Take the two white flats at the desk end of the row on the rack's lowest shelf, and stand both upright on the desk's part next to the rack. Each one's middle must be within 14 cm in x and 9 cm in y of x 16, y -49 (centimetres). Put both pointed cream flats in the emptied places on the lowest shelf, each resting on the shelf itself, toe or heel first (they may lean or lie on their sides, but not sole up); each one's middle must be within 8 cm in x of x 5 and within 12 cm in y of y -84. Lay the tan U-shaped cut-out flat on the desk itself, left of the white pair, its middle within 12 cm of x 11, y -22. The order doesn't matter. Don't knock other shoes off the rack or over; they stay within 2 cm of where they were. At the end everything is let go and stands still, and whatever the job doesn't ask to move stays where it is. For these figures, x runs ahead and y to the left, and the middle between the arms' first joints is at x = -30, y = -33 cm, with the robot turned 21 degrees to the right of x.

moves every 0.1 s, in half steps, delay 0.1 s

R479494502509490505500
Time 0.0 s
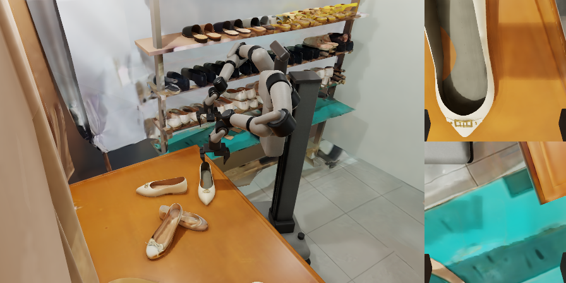C535 R494730631500600498401500487090e539643692 L502729543499600500600501509089e562642494

R452486508518482509500
R434480507523476513494
R430476506525474513494
R432478506525474513493e468474464
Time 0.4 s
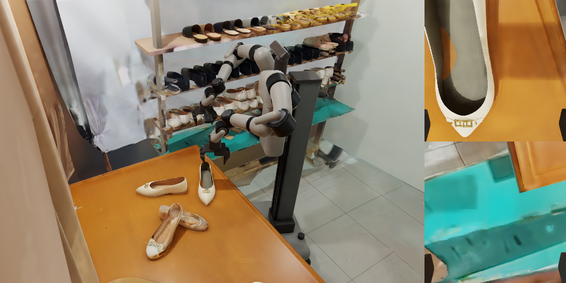C535 R484728632493599512404497471083e535641688 L502729543499600500600501509089e562642494

R429476508525474513500e470472465
R426472511527474516494
R426474513527474516500
R433482519525474513495
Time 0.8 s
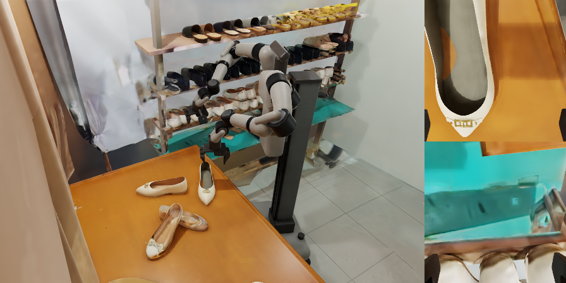C535 R472724633482595525411496455077e530638683 L502729543499600500600501509089e562642494

R433482525525476513500
R457486519516486509500
R465490522513490506500
R462492525513488506500
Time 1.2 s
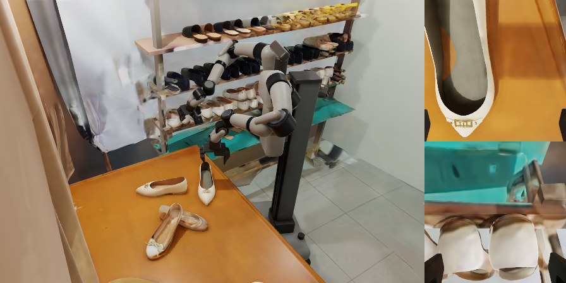C535 R462722636472590535419497442073e527636680 L502729543499600500600501509089e562642494

R459490530514488508500
R474492520509492507500
R481496518507494504500
R480496519507496504500
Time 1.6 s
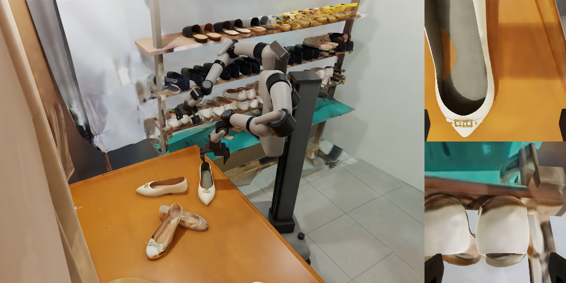C535 R457721640467586539423500436073e527635679 L502729543499600500600501509089e562642494

R480496521505496505500
R483496516503496505500
R485496517505498504500
R484494520505498504500
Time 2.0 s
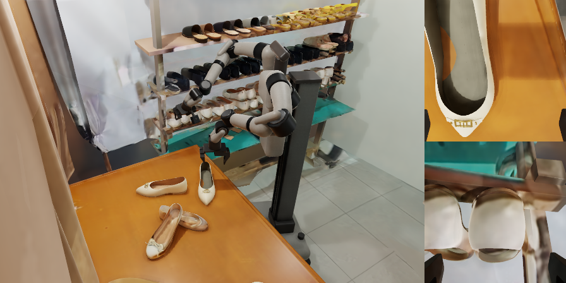C535 R454721641464585539426500433073e527635679 L502729543499600500600501509089e562642494

R486496519
R487494517503498503500
R487494517505500505500
R490494514
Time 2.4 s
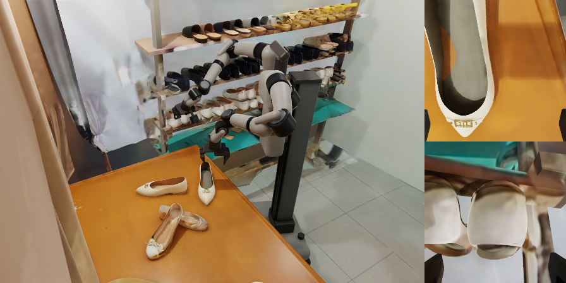C535 R452721643463583541427501431073e527635679 L502729543499600500600501509089e562642494

R493496511
R493496511
R493496511
R494496507
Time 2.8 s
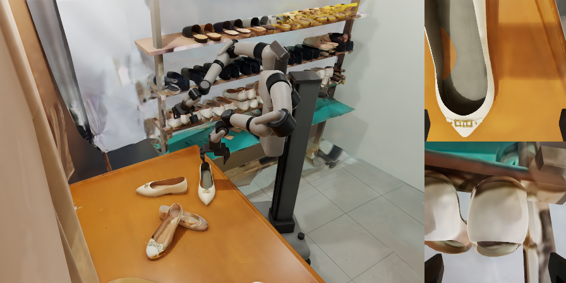C535 R452721644462583541427501431073e527635679 L502729543499600500600501509089e562642494

R496496505
R499498504
hold
hold
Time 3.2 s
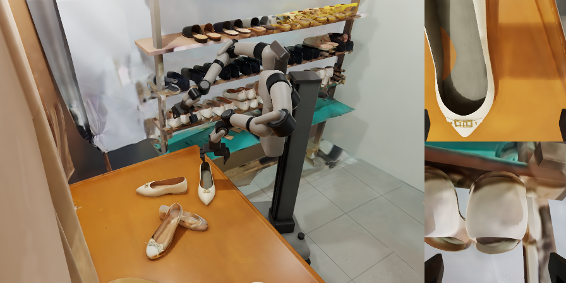C535 R451721645462582542427501432073e527636679 L502729543499600500600501509089e562642494

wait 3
R483512510500504500500
R467526522500508500500
R464544525500506500500
R475560514
R483554510
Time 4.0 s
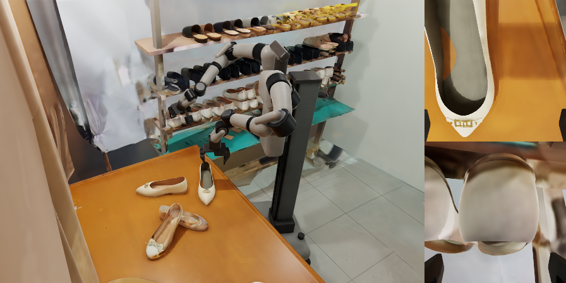C535 R445728652463582544424500435073e525639678 L502729543499600500600501509089e562642494

R486540506
R490518497
R494506492
R497502489498500499460
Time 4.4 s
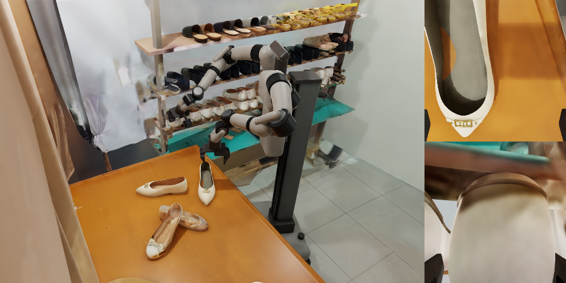C535 R443733654463582544424501435073e523643678 L502729543499600500600501509089e562642494

R497500489498500499460
R498500491498500499460
R498500491498500499460
R498500493498500499460
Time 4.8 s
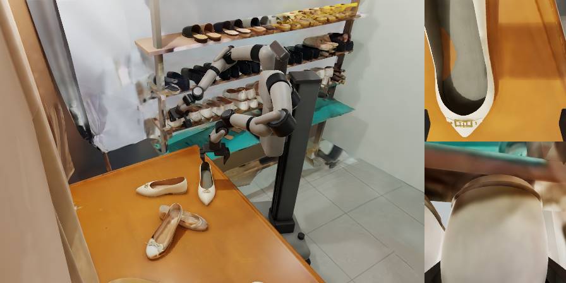C535 R443733653463582544424500435056e523643677 L502729543499600500600501509089e562642494

R500500494498498499460
R512468495
R523436498
R532428490
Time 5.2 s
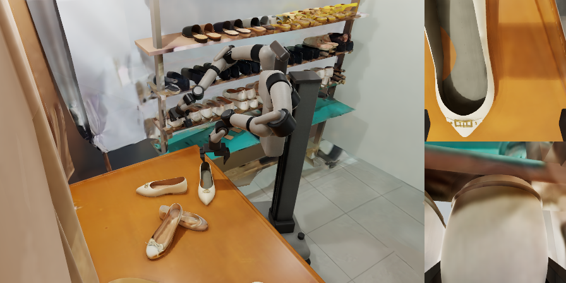C535 R445731652464583543424501435056e524642678 L502729543499600500600501509089e562642494

R531434492
R540458476
R547472463
R548480459
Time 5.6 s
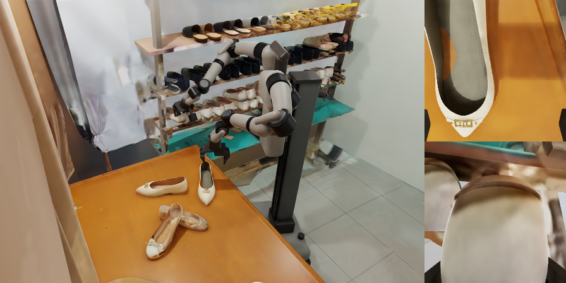C535 R452720646463583542425500434056e528635680 L502729543499600500600501509089e562642494

R542484453
R536486446
R531488440
R530490438
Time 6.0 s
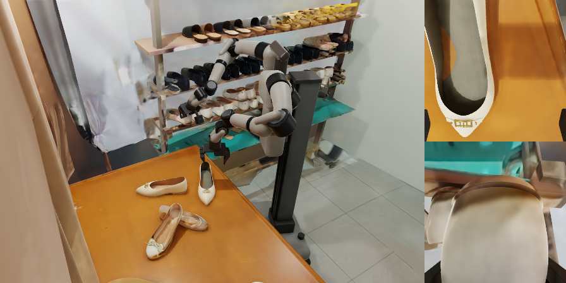C535 R461718636464583543424500435056e527633677 L502729543499600500600501509089e562642494

R529492440
R529494440
R526496443e475486454
R521494454e479480455
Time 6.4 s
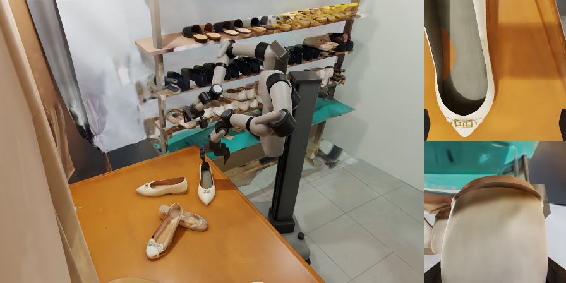C535 R467717624464583543424501435056e522634672 L502729543499600500600501509089e562642494

R514494462
R503492480
R508496488
R507498489e495482474
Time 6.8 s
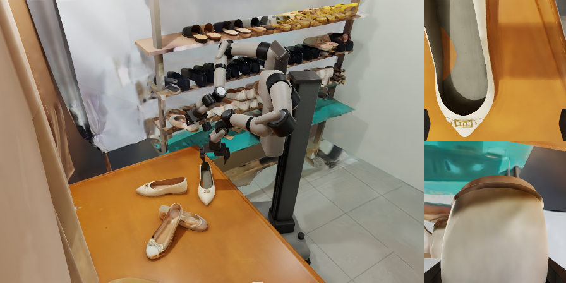C535 R471716617463583542425500434056e519632665 L502729543499600500600501509089e562642494

R508498486e494478469
R503494488
R498494491
R502498494
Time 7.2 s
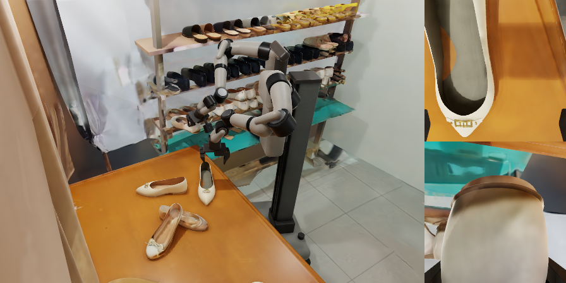C535 R473716614464583543425501434056e518629661 L502729543499600500600501509089e562642494

R504498495
R504498495e500484479
R503498497e500482477
R498496499
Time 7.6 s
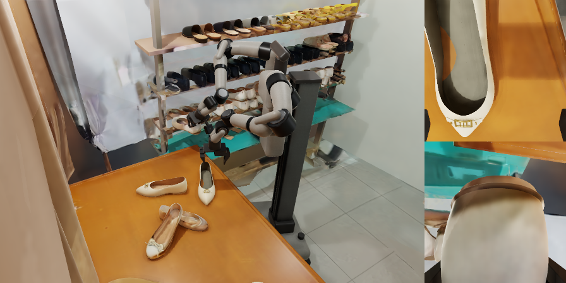C535 R474717611464583543425501434056e517628658 L502729543499600500600501509089e562642494

R495496503
R496498507
R496498507
R496498507
R496498507
R498498506
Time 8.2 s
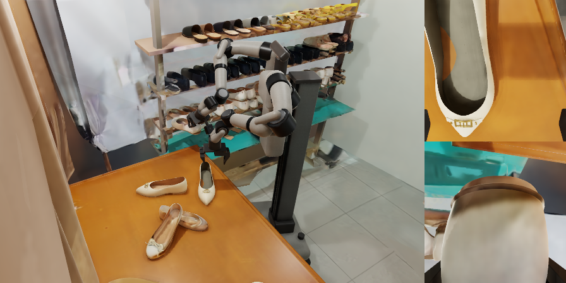C535 R473716611463583543425501434056e517627657 L502729543499600500600501509089e562642494

R499498504
R499500502
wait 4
R491504495501486502490
R482506491501472502490
R476506489501464502490
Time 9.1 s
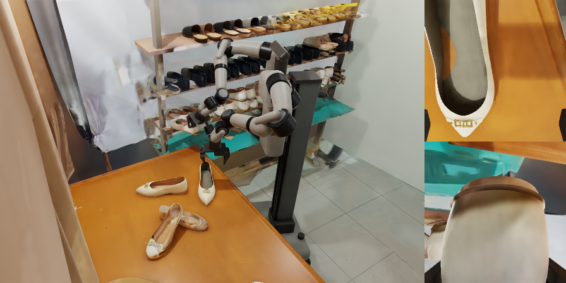C535 R472717610459582539432501427056e518627658 L502729543499600500600501509089e562642494

R474502491501464504490
R474506489501462504490
R474508489501462504490
R472510488501464504490
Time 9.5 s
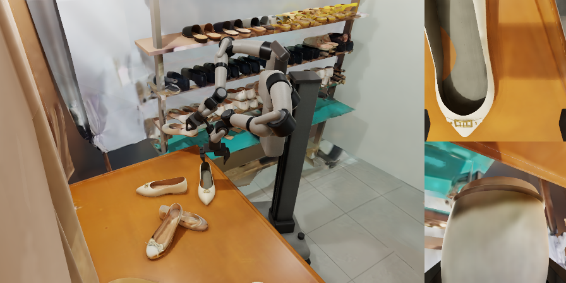C535 R468719607448581526454499411056e520626661 L502729543499600500600501509089e562642494

R474514491501464504490
R474518489501462504490
R476524489501462504490
R476530489501464504490
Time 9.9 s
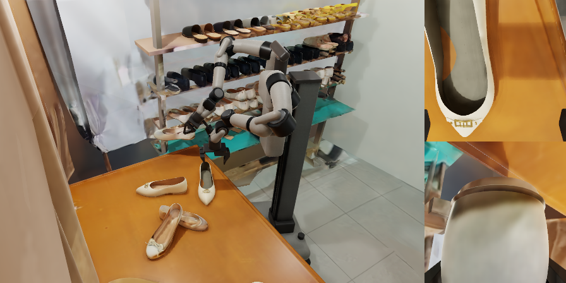C535 R463722604441580513476498403056e521627662 L502729543499600500600501509089e562642494

R477536487501464504490
R480546484501462502490
R481552478501460502490
R484558477501460502490
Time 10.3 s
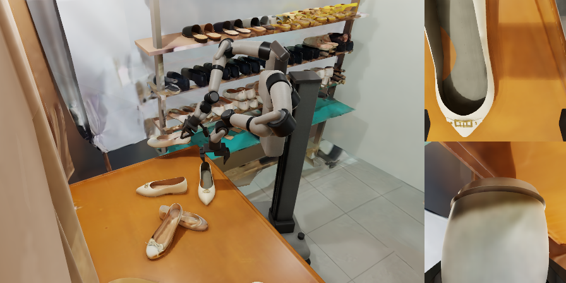C535 R457729603437578497502498400056e519630662 L502729543499600500600501509089e562642494

R485560479501460502490
R485560479501460502490
R485560477501460502490
R489556480500472500490
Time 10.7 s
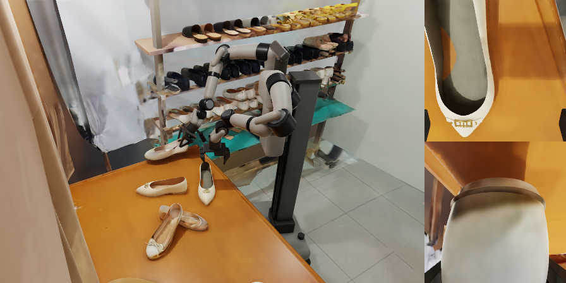C535 R452743599439576478533499406056e515638659 L502729543499600500600501509089e562642494

R498554485500484500490
R506540487500492500490
R508524488
R505510491
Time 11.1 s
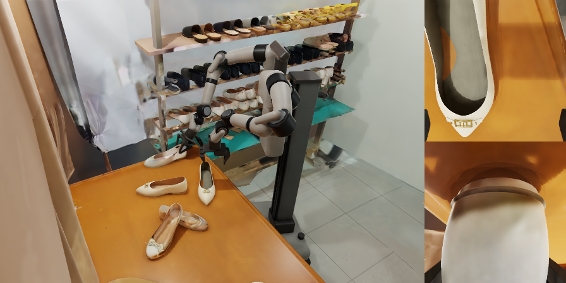C535 R451750599440576475539500408056e513644656 L502729543499600500600501509089e562642494

R505506491
R504504493501498498521
R504504493501498498521
R504502493500498500518
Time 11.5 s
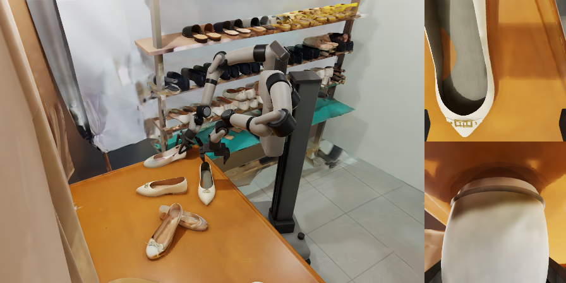C535 R451750598440576475539500408073e513644656 L502729543499600500600501509089e562642494

R506502493
R504502495
hold
R503502497
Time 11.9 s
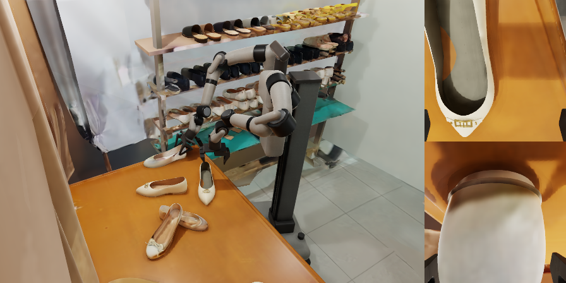C535 R451750598440576474540500408075e513643656 L502729543499600500600501509089e562642494

R523468508
R543434518
R538426529
R520434534e536450543
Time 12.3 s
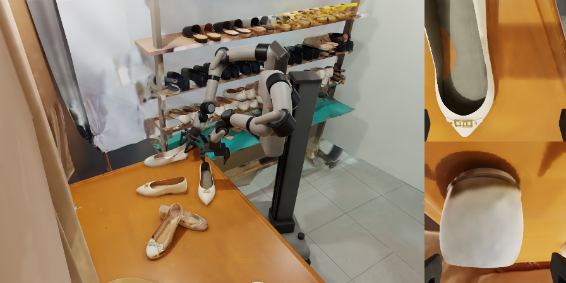C535 R459744597442577472542499409075e515638659 L502729543499600500600501509089e562642494

R510464525e523476531
R501486513
R495498505
R496498505
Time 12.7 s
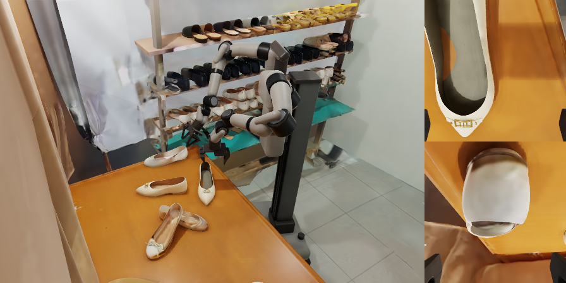C535 R461737601441576474540500408075e519632664 L502729543499600500600501509089e562642494

R495498505
R495498503
R497498503
R497498503
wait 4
R504492522499514498500
R511484542499528498500
R516478556499538498500
R517478559501538496500
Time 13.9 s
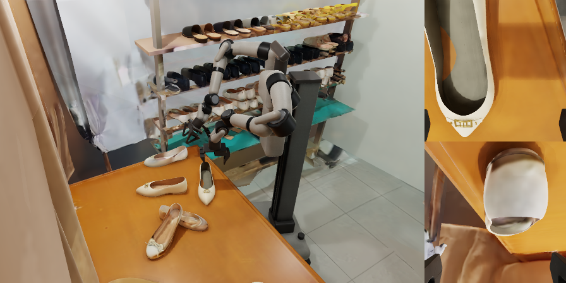C535 R462735606438576481528499404075e522631667 L502729543499600500600501509089e562642494

R519482565501540496500
R519482565499540496500e533492538
R520482564499540496495e533494538
R516478562499540498495
